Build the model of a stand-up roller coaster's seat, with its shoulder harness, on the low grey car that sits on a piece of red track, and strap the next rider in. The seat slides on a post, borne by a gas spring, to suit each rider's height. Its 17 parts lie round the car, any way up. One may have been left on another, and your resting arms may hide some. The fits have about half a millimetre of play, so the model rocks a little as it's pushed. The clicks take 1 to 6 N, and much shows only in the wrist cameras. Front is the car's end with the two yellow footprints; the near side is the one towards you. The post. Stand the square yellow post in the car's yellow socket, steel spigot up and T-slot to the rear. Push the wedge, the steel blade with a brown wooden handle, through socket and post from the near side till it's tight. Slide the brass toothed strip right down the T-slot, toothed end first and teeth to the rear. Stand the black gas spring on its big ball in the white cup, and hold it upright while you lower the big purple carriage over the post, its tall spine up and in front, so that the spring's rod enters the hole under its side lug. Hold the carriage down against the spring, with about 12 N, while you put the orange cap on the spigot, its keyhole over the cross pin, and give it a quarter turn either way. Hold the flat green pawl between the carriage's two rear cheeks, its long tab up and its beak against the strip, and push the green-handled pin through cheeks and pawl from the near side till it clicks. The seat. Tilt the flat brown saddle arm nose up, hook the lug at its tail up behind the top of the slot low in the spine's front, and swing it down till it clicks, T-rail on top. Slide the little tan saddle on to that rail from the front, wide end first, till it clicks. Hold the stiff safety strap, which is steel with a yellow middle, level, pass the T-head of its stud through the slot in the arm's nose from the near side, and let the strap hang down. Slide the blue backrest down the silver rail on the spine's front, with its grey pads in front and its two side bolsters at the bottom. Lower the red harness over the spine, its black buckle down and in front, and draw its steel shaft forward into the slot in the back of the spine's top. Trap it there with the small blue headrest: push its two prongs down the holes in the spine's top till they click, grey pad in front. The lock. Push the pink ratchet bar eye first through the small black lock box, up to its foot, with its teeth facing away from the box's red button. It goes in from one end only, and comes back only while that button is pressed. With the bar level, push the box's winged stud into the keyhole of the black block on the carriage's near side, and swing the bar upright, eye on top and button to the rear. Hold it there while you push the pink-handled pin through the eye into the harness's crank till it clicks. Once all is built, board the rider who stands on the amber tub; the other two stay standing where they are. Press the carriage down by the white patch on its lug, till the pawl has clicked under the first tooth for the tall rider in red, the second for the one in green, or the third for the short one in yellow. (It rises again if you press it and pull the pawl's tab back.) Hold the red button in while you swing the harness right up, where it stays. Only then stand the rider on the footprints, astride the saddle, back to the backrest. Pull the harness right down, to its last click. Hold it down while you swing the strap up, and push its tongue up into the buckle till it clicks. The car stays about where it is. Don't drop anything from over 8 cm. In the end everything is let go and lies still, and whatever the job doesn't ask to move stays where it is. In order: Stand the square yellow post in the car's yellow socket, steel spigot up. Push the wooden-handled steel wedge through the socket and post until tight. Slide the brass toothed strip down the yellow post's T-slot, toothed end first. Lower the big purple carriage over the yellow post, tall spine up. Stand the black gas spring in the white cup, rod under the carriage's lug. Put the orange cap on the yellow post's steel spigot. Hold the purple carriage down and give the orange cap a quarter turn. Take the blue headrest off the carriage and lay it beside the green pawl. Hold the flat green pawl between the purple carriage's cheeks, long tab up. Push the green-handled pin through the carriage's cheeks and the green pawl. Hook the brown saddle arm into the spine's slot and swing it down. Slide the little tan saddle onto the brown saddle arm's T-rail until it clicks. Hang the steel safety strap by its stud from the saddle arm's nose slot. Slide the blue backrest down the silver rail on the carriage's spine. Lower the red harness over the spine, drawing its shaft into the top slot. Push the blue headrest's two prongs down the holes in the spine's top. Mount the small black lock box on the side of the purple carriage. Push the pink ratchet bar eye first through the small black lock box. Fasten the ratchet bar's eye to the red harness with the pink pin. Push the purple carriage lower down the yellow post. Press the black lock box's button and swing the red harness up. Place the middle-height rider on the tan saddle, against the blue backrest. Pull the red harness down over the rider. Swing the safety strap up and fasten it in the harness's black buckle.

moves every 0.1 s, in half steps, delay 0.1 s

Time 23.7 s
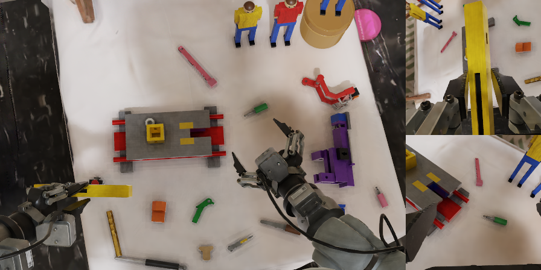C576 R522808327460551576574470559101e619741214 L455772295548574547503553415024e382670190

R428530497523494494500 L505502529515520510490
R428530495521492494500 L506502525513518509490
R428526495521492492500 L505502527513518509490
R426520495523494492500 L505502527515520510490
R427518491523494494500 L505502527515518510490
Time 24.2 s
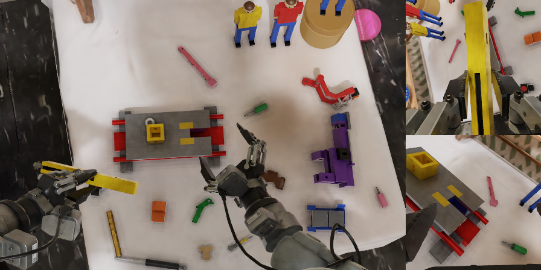C576 R505813327458536584569453555101e607750217 L457772301551572547483562424024e382681191

R427514487523492494500 L505502527513518509490
R427508487523492492500 L507502527513520509490
R427502487521492492500 L503500528515520510490
R431490483521492494500 L505502533517522512490
R434482479523494494500 L507504535519526514490
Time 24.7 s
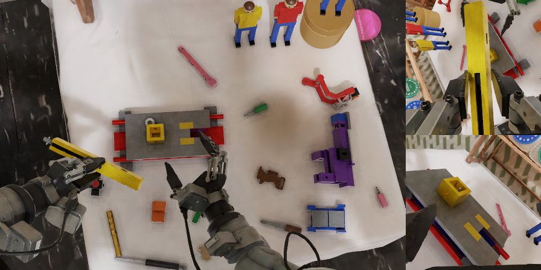C576 R488813324455521587562438547101e596756220 L459774306553571546463568437024e382693195

R459488486513496495500 L510504539521530514490
R482500494e502504524 L508506539521530514490
Re513502527 L506506539519528514490
R494496501 L506506537519528514490
R494498497 L506506539523528512490
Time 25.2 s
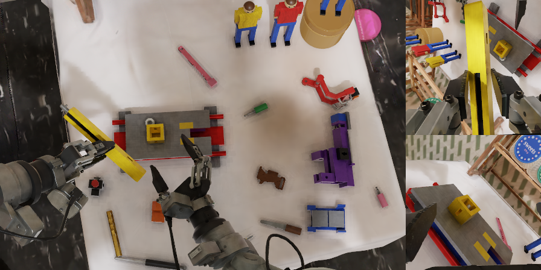C576 R483812322454517587560434545101e594758224 L463775315556570544439571464024e384705201

L508506539523526510490
L508508537521526512490e502516536
Re508500519 L508506537523528512490e500506540
Re510500523 L506508537523528512490
L509510535523526512490
